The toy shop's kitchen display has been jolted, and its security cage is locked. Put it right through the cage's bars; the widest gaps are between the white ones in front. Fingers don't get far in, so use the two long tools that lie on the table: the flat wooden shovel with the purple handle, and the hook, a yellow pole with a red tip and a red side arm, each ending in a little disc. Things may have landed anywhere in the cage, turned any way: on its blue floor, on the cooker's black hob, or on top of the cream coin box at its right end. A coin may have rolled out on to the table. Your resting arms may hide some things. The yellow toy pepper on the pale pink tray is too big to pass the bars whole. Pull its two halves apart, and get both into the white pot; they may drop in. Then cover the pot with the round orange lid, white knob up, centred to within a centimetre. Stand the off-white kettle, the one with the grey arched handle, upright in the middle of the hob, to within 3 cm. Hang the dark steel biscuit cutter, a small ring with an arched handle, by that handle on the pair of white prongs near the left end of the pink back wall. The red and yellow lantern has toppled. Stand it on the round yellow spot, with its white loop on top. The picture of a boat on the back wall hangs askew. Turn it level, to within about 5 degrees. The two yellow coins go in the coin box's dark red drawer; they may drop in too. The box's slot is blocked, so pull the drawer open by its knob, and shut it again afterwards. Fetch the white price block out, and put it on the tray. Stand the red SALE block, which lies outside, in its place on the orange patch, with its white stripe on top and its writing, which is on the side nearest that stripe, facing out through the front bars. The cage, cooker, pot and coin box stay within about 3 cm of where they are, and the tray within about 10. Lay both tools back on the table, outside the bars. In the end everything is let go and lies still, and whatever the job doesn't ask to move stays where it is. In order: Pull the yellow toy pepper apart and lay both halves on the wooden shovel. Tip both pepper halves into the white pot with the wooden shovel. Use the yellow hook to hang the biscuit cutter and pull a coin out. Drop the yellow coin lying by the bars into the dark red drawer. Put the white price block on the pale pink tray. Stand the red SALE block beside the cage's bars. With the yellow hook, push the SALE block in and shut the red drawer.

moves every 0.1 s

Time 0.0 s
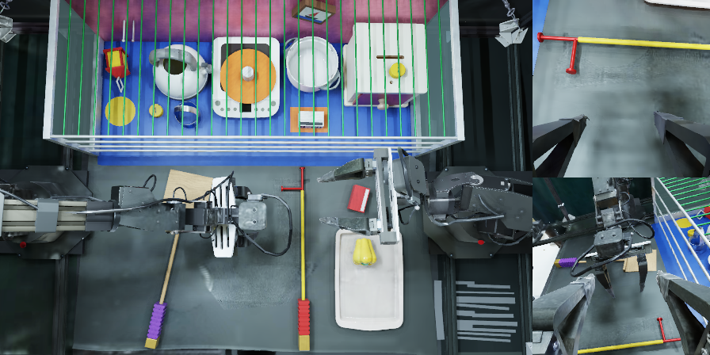C585 R524657254402522496502523597061 L498704248560580498496505600060

R506507495493502496500 L499494495500507496500
R513513489486504492500 L498490492499512493500
R510510489490503494500 L500487494498508492500
R511510488491503493500 L501483495496506492500
R507506492493502496500 L502484495496505493500
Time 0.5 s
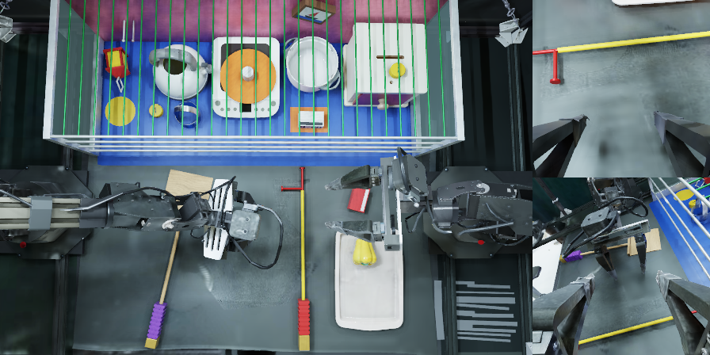C585 R528661251405531498511538592061 L497703244563577489515502599060

R510510490490503494500 L501482491496509491500
R512514489487504491500 L500481488496513490500
R515517485484505488500 L500478486494515488500
R514515485484505487500 L500477485492514487500
R513513485483505487500 L500475486492514486500
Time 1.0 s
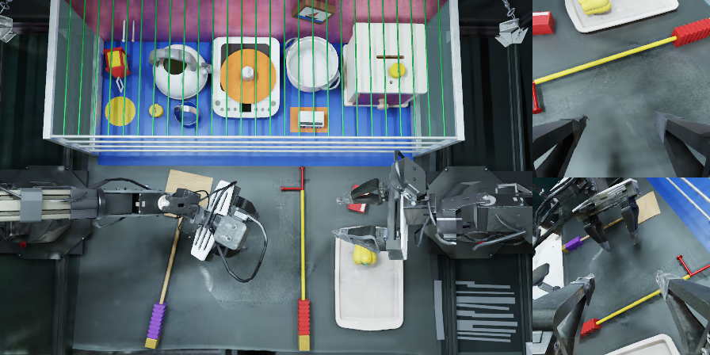C585 R533668247410543499524553581061 L497698239568568472537501593060

R513513486482505486500 L499479486491514485500
R512511486482506486500 L499482486490513485500
R511510485483508486500 L499481488488510484500
R511510484485507486500 L498481489487509483500
R510511485488506485500 L498480490485508482500
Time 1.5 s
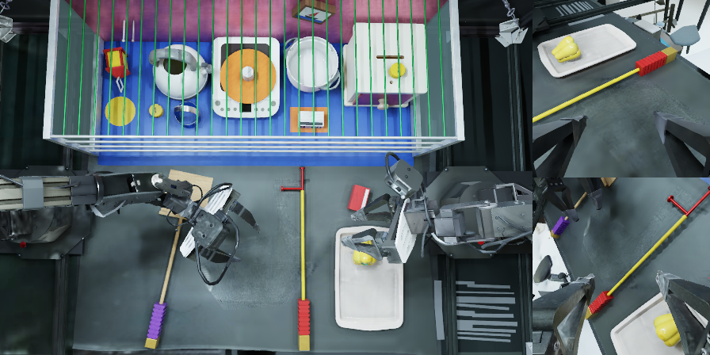C585 R541677241424564494549564559061 L496690232573544448557500582060

R510512487488507484500 L499478492484506482500
R510512487489507484500 L498479492484505482500
R510511487489507484500 L498478493484505482500
R509510488490508483500 L498478493485505482500
R509510488490509483500 L499478496485504482500
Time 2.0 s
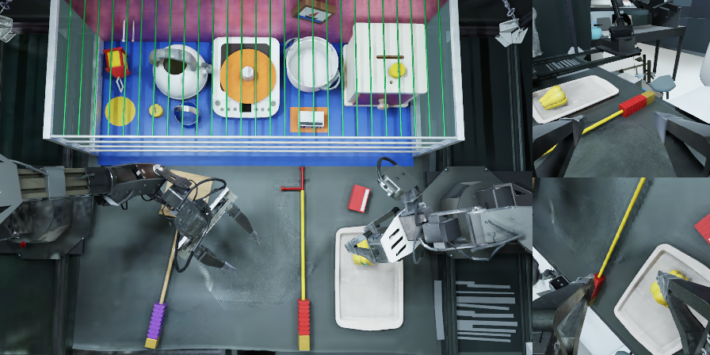C585 R547684236443582490573556538061 L495682228575512435566501575060

R509510488491509483500 L499483497490503488500
R510511487492508482500 L499488499495501494500
R509510488493508482500 L500493500498500497500
R509509489493509481500 L501494502
R508509490494509481500 L501495501
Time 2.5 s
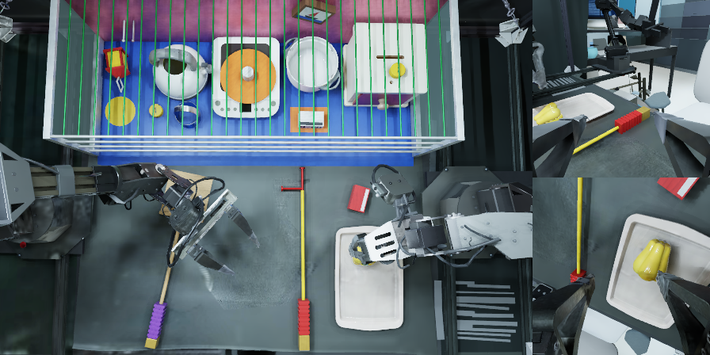C585 R552691231468594486592534519061 L495680227574503433567501574060

R507508490494509482500 L501495501
R503504494496506489500 L501496502
R503502495497506490500 L501495501
R503503496497506490500 L501496501
R503503496497506489500 L501496501
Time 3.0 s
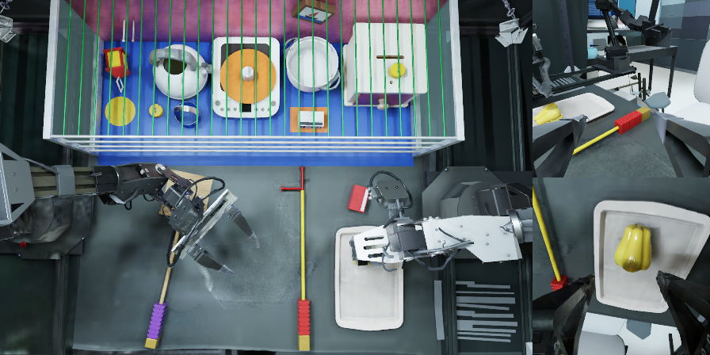C585 R556695228487598482599514507061 L495680227574503433567501574060

R500501498498504494500 L501496501
R499500498498504494500 L501496501
R500501498498505493500 L501496502
R501501497498505492500 L501497501
R501501498498505493500 L501497501
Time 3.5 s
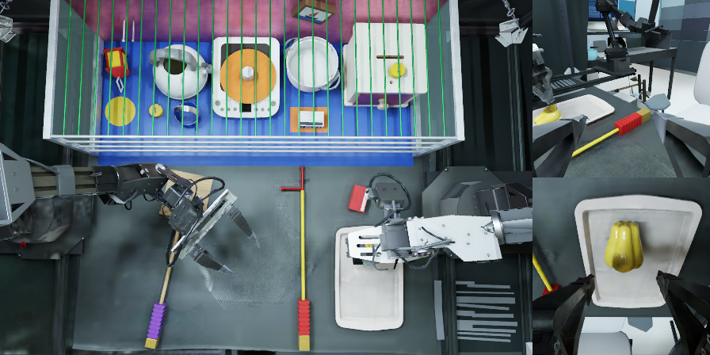C585 R558697226499598480600501499061 L495679227574502433567501574060

R500499499499502497500 L501498502
R498496500 L501498501
R498496500 L501498501
R497496500 L501498501
R497496500 L501498501
R497495500 L501498501
R497496500
R498497500
R497497500
R498497500
R498497500
R498497500
R498497500
R498497500
R498497500
R498497500
R498497500
R498497500
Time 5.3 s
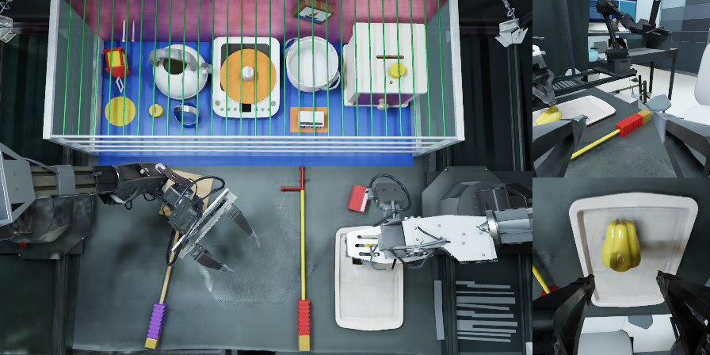C585 R558697226501598479600499498061 L495679228574501433567501574060

R498497500
R499497500
R498498500
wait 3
R500510498500501500500
R501518496500502499500
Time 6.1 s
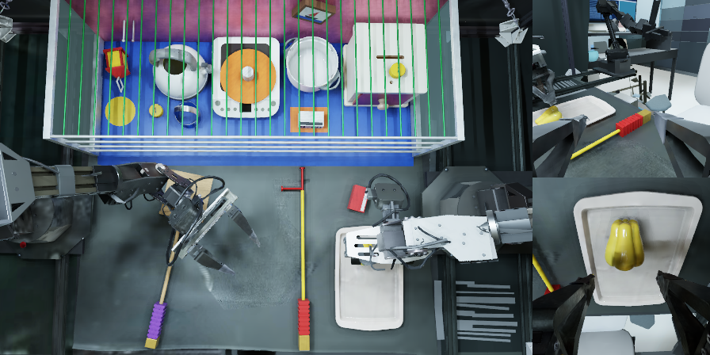C585 R557698226499598479600500497061 L495679228574501433567501574060

R502522496500503498500
R505522495
R505520495
R506516496
R506514497
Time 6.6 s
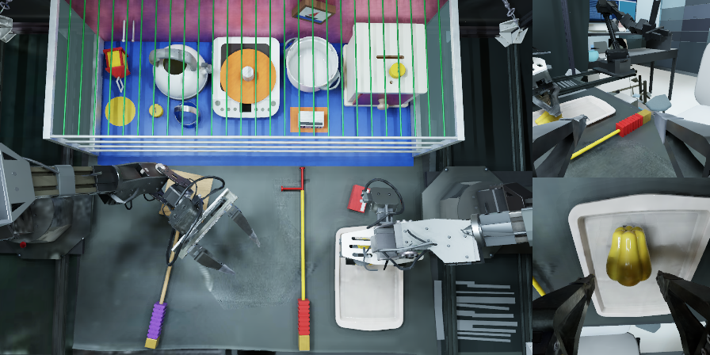C585 R556704224499598479600500494061 L495679228574501433567501574060

R506513498
R506513497
R506513497
R507511498
R505506499
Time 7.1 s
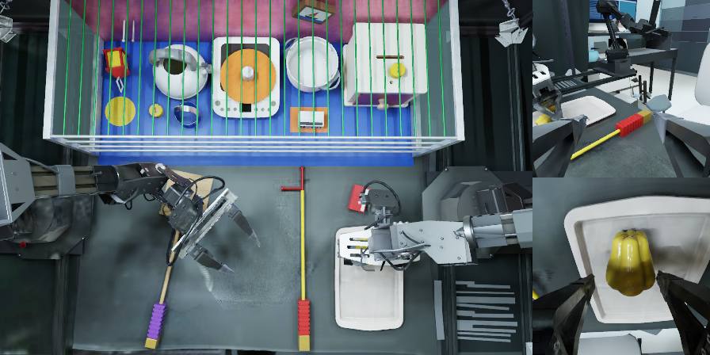C585 R556708224499598479600500494061 L495679228574501433567500574060

R504503500500499500500
R504502500
R504502500
R506503500
R505503500
R505502500
R505502501
R505502500
R505502500
R505502500
R505502500
R505502500
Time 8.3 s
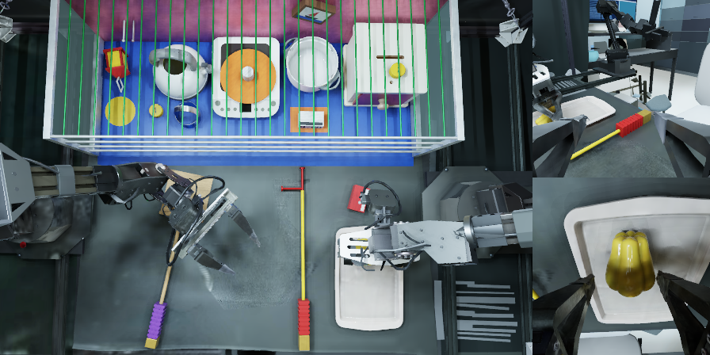C585 R556708224498598479600500494061 L495679228574501433567500574060

R504502500
R503501500
hold
hold
hold
hold
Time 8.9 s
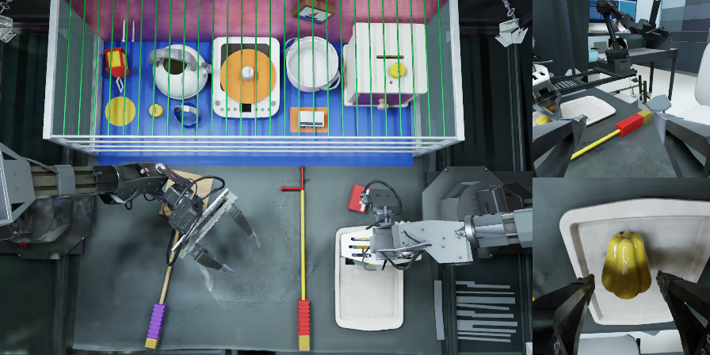C585 R557708224499598479600500494061 L495679228574501433567500574060

R500501500501500500470
R500500500500500500470
R500500499500500500482
R500500499500501499484
R500500499500500500485
R500500500500500500485
R496483499
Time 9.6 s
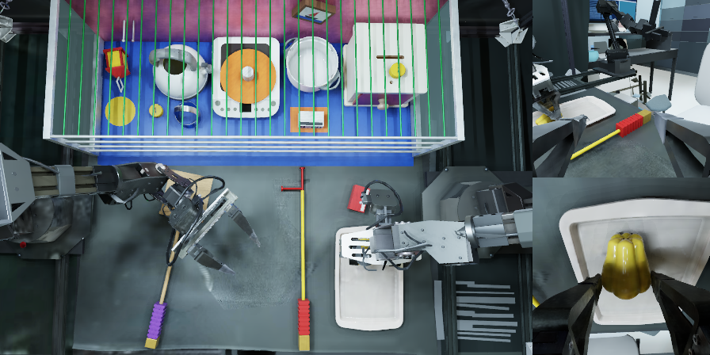C585 R557708224499598479600500495046 L495679228574501433567500574060

R492466499500501501490
R484459497506498504490
R479461496511495506490
R477475495517492507490
R476487497519492507490
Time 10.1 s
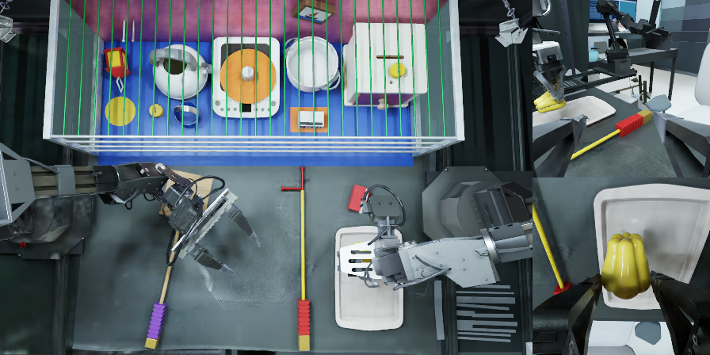C585 R552695223494600492600506500046 L495679228574501433567500574060

R476493498520492508490
R475493498520492509490
R474492497521492509490
R474491498521492509490
R474491497520492510490
